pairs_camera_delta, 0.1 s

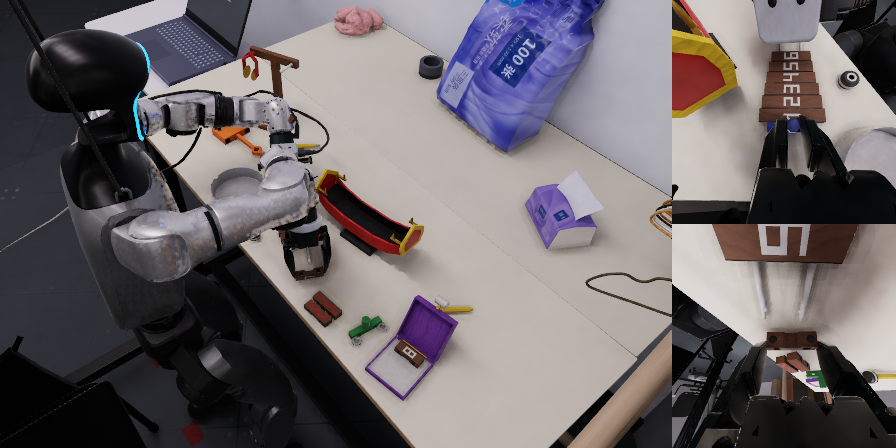R -50 85 1035, 7 90 44, 97 -16 17, 53. L -95 -54 1144, 12 99 10, -98 14 -12, 14. Camera 851, 0 -66 -75

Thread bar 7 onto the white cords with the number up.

R: position x=+5 y=+5 z=-2 rotation rx=-1.0 ry=+1.3 rz=+0.3 grip=-9 | L: position x=+0 y=+0 z=+0 grip=-14
